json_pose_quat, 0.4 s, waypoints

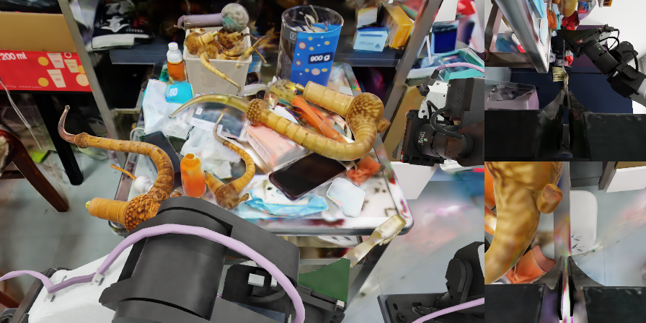R 322 -307 40, 78 4 -63, -5 -99 -12, 4. L 72 -120 50, 92 -39 -1, 1 0 100, 4. Camera -159 51 550, 67 -4 -74, -4 -100 2
{"right": {"position": [0.322, -0.307, 0.040], "rotation": [0.044, -0.901, 0.052, -0.429], "gripper": 0.004}, "left": {"position": [0.072, -0.120, 0.050], "rotation": [0.585, 0.593, 0.394, 0.389], "gripper": 0.004}}

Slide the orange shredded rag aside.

{"right": {"position": [0.272, -0.314, 0.121], "rotation": [0.032, -0.941, 0.019, -0.337], "gripper": 0.022}, "left": {"position": [0.100, -0.138, 0.047], "rotation": [0.589, 0.589, 0.391, 0.391], "gripper": 0.000}}
